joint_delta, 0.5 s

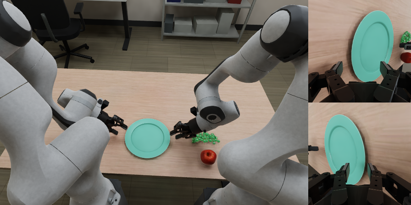R joints -23 34 33 -147 90 153 -129, 329 -58 61, -2 70 -72, 0 -72 -70, 36. L joints 61 35 -39 -151 -42 153 21, 327 227 66, -2 -70 -72, 1 -72 70, 72. Camera -173 22 880, 65 4 -75, 8 -100 1

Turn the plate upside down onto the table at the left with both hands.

R492506506502521498476501 L509516498509491501520501
